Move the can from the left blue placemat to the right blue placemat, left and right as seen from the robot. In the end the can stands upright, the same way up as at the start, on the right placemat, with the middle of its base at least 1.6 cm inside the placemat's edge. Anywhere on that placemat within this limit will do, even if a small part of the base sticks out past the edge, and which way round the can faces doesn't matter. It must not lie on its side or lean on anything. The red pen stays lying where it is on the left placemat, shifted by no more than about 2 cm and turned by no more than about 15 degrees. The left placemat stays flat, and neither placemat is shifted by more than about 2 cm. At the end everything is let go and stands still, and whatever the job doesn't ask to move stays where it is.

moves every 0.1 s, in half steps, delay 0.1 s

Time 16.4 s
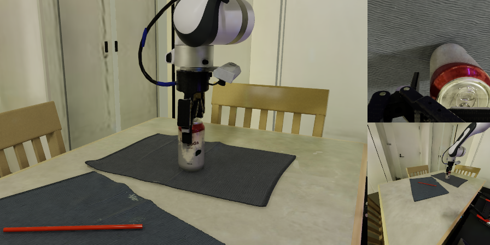C514 R504562455499600500472500404088e575427388

R502486494
R503488493
R506490492
R506492490
R506494490
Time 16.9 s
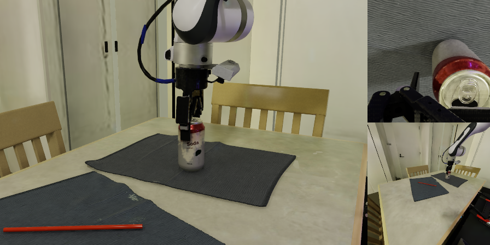C514 R504560455499600501472500404088e576426387

R506470490
R507446492
R507408494
R506378496
R504376495
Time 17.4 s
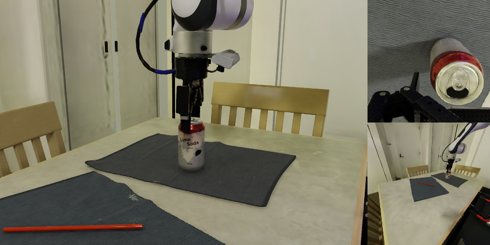C514 R504550455500600500473501404088e578423384

R504384495
R502428494
R500466496
R497498497
R496512498
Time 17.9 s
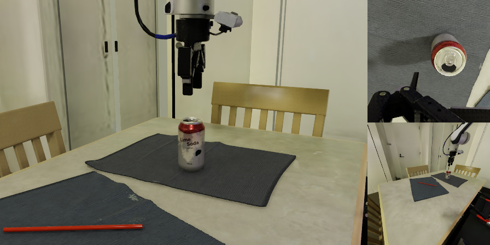C514 R505534454501600502473502404088e583416378

R496514498
R494512500
R493512501
R493510501
R494508504
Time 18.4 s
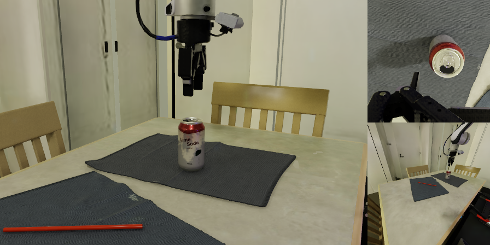C514 R505535453500600500472500404088e583417378

R493504506
R493500506
R493498508
R493498506
R495498507
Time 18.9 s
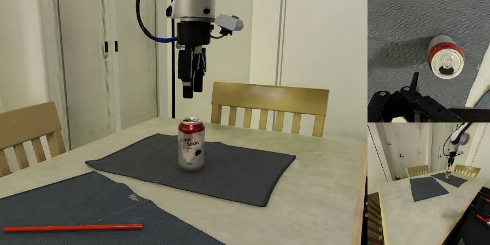C514 R505536453500600500472500404088e583417379

R496500505
hold
hold
hold
hold
